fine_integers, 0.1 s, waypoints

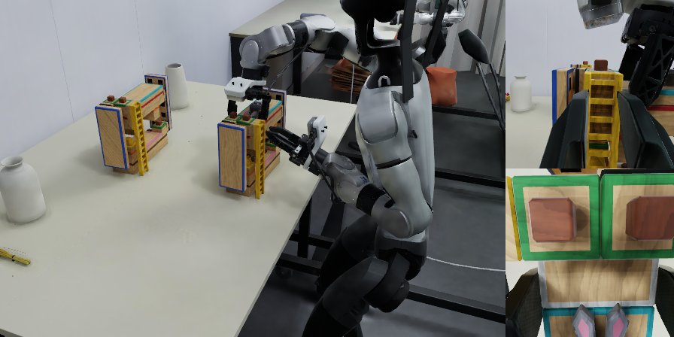R 306 26 159, 3 29 -96, 100 -7 1, 64. L 230 66 176, 93 -4 37, -5 -100 2, 19. Camera -87 1000 638, 31 -81 -49, -93 -36 0
30550,2586,15863,-21438,-19903,-3270,6352,22966,6641,17614,17367,-265,25548,1893

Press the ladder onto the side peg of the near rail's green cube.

30633,2556,15859,-21471,-19845,-3291,2312,22837,6601,17542,17523,-285,25475,1822
